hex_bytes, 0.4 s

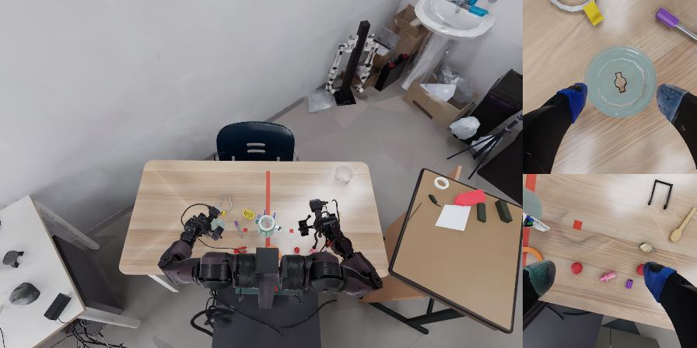R 219 1154 449, -10 91 40, 97 0 23, 81. L -207 1288 490, 30 88 36, 79 -2 -61, 65. Camera 1337, 0 86 51, 100 0 0

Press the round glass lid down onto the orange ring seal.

7FC8017FE7FA8018061A284EA587CB76D80E944BCF
